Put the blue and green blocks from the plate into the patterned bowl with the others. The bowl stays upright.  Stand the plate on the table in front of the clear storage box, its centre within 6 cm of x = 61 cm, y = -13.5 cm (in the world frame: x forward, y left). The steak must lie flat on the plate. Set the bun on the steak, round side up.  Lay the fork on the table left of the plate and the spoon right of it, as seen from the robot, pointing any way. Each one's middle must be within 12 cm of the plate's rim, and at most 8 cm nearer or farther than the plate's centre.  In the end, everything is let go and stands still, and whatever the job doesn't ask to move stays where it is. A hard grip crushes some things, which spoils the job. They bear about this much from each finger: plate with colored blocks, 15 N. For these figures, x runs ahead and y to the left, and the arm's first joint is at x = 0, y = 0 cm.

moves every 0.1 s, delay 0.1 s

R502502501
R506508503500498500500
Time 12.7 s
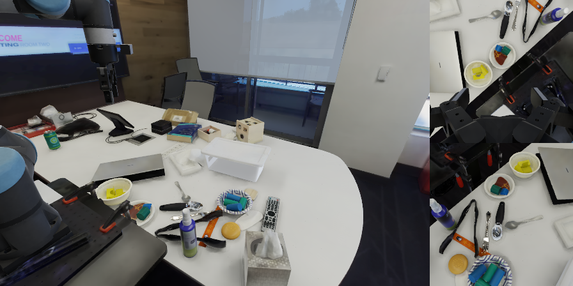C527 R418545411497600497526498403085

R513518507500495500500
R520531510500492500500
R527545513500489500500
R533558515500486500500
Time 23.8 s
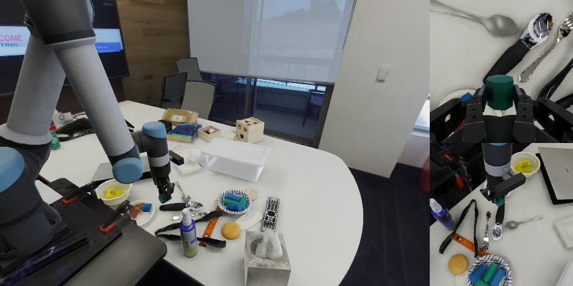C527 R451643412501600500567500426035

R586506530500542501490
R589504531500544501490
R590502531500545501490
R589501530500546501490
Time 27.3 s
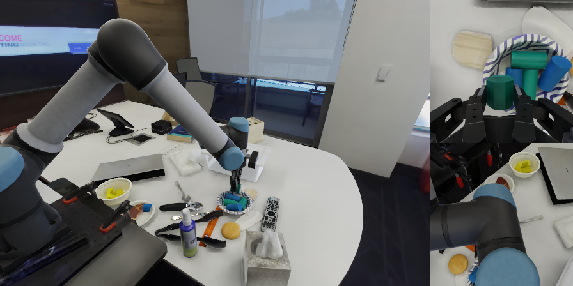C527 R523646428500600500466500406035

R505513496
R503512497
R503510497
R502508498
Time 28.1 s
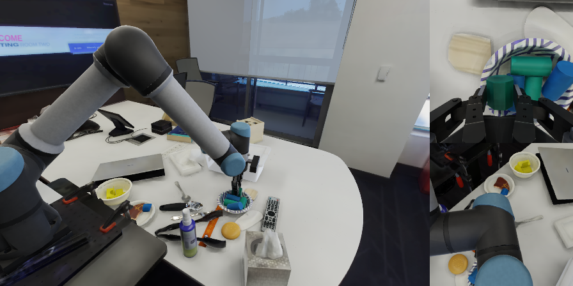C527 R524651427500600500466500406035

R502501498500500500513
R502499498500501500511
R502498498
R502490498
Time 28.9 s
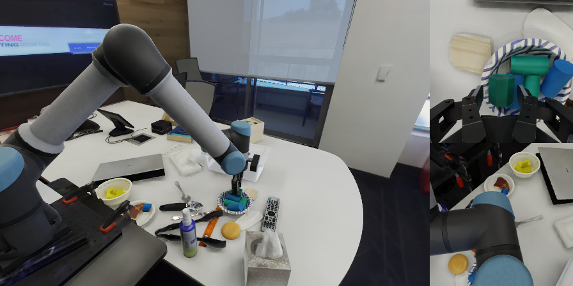C527 R524648427500600500468500405048

R484475496500471500500
R487480497501476500500
R490485498501483500500
R494490499501490500500
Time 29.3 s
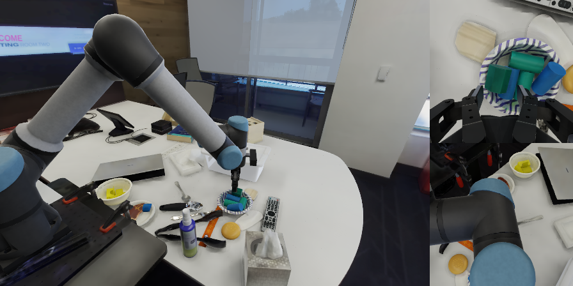C527 R521644426499600500488500401048

R497493500500495500500
R499495500
R500496501
R500496501
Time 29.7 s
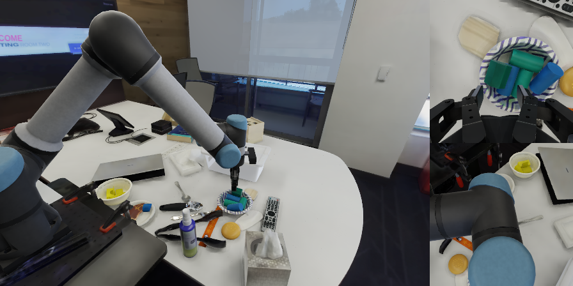C527 R520642426499600500495500400048

R500497501
hold
hold
hold
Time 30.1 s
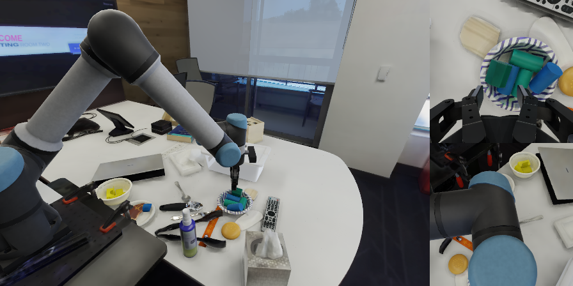C527 R520641426499600500495500400048

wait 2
R497502500500499500500
R489504501500495500500
R477506503500489500500
R461509504501482500500
R445512505501474499500
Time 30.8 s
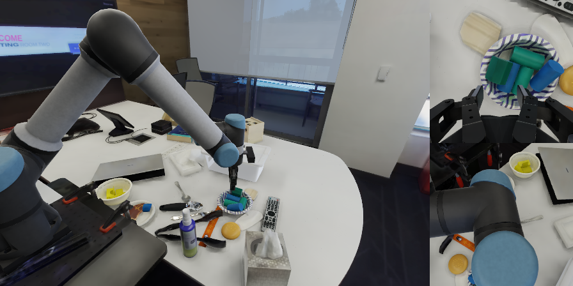C527 R517642427499600500498500400048

R429514505501467499500
R414514503500460500500
R402514501500455500500
R392513497500451500500
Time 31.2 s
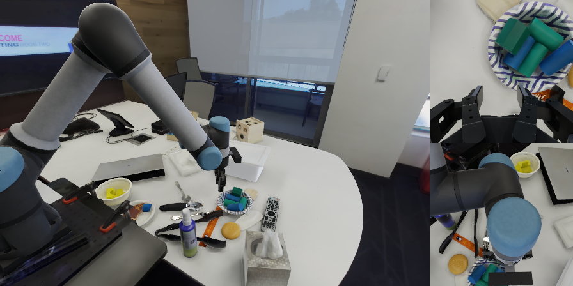C527 R502645428500600500524500403048

R385510492500448500500
R381508487500446500500
R379504482500446500500
R381501478500447500500
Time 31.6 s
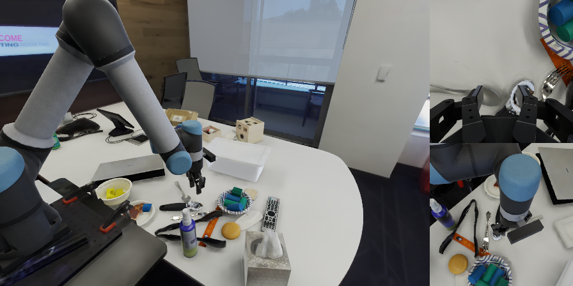C527 R475648427500600500562500421048

R386498475500449500500
R394495473501452500500
R404493472501457500500
R417492474501462500500
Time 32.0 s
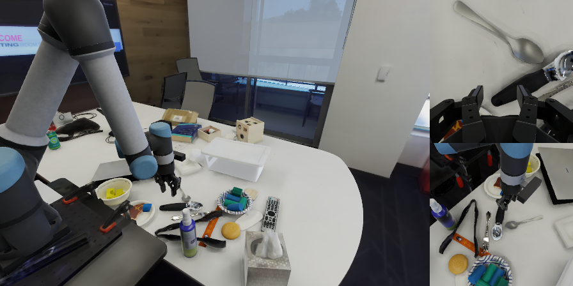C527 R447648421500600500589500454048

R433493478500469500500
R451494483500477500500
R469496489500486500500
R482498494500492500500
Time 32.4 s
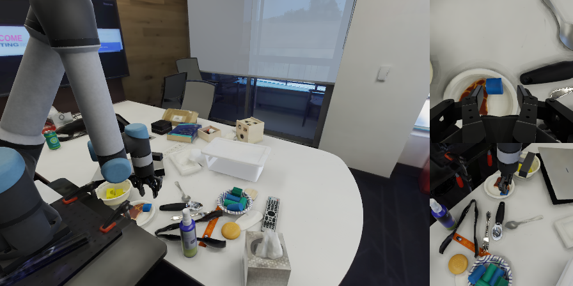C527 R430646416500600500598500480048

R491499497500496500500
R496499499
hold
hold
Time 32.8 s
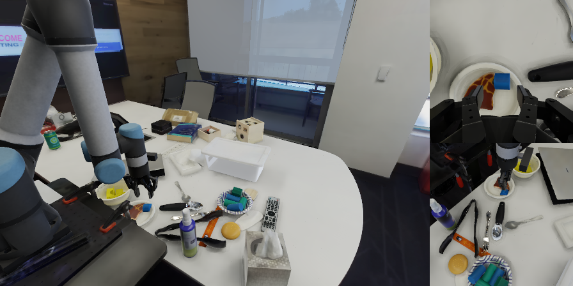C527 R426646415500600500599500484048

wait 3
R501505499
R502509498
R503513498
R503515498
R503513498
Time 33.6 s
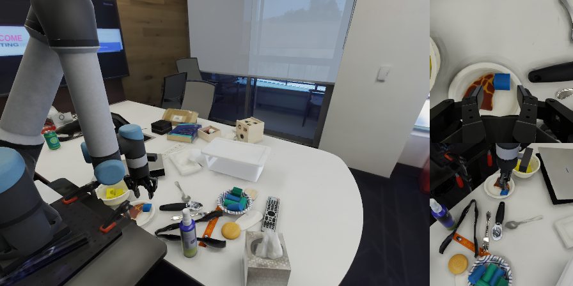C527 R426647415500600500599500485048

R503513498
R502512499
R502512499
R502512499
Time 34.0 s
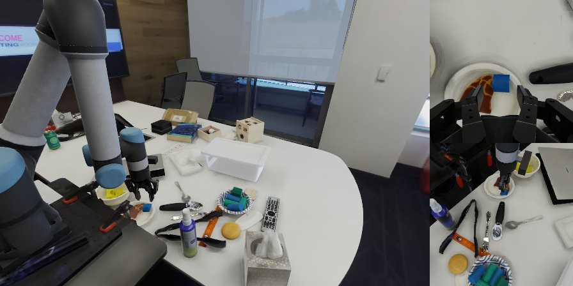C527 R427650415500600500599500485048

R502511499
R501510499
R501509499
R501509499
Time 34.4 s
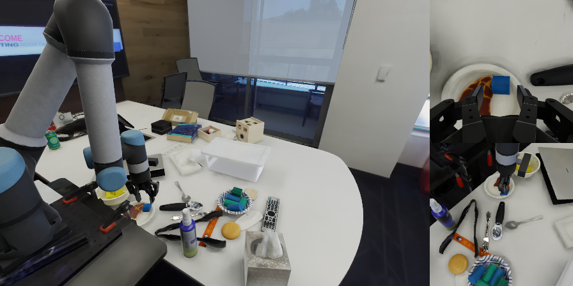C527 R427652414500600500599500485048

R501508500
R501508500
R502507500
R501506500
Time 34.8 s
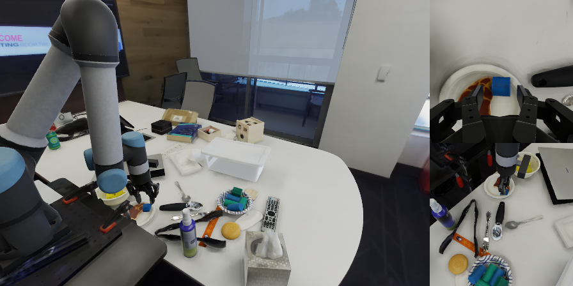C527 R427654414500600500599500485048

R501506499
R501506499
R501506499
R501506500
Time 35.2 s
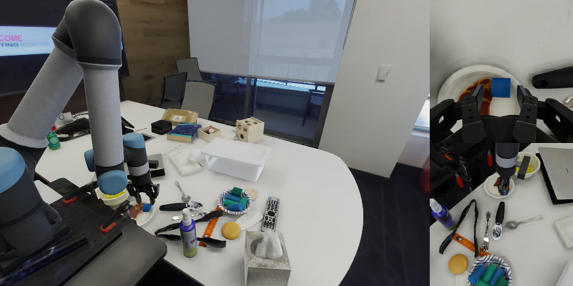C527 R427655414500600500599500485048

R501506500
R501506500
R501505500
R501505499
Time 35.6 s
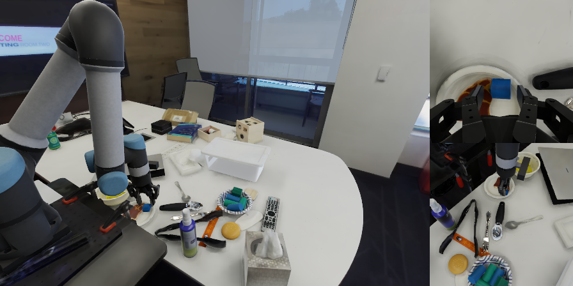C527 R427656415500600500599500485048

R501505499
R501504499
R501503500
R501503500
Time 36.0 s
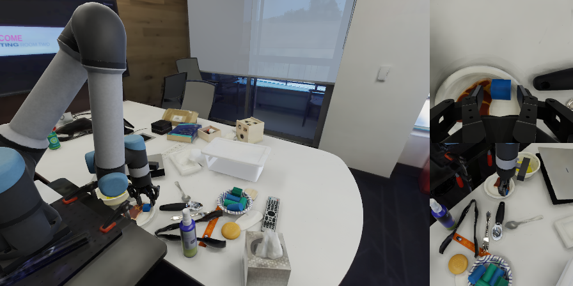C527 R427657414500600500599500485048

R501502500
R501502499
hold
hold
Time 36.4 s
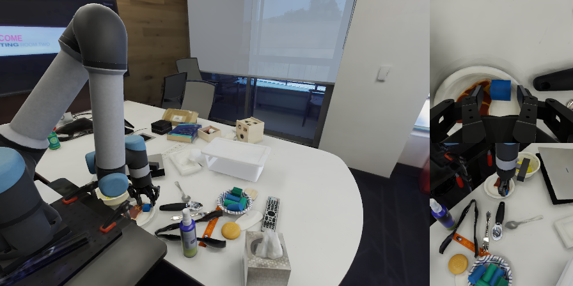C527 R427657414500600500599500485048

hold
hold
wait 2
R500499501500501500460
R500499501500501500460
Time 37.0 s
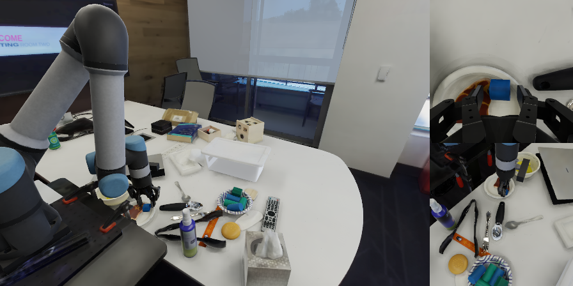C527 R427658414500600500599500485048

R500499501500500500460
hold
R500499501500500500466
R500500501500500500472
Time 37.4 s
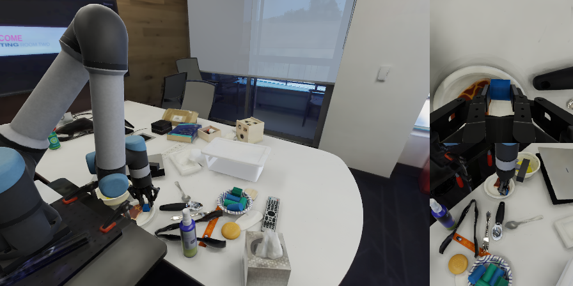C527 R427658414500600500599500484028

R500500500500500500472
R500500500500500500472
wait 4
R500489500
R500478500
R517461501500505500490
R534448501500511500490
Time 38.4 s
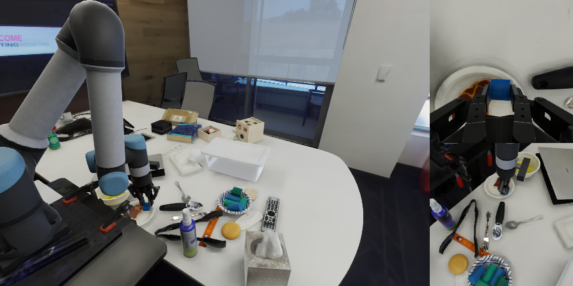C527 R427655415500600500599500484028

R532456500500510500490
R526468500500508500490
R516481499500505500490
R509490499500503500490
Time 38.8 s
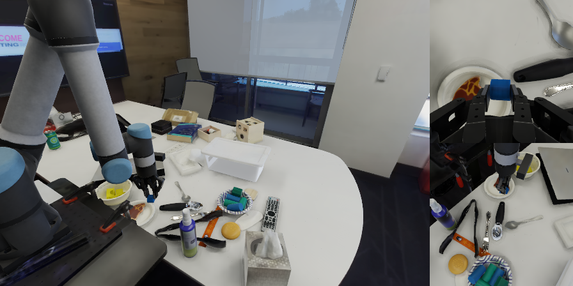C527 R434645415500600500597500477028

R505496499
R503498499
hold
hold
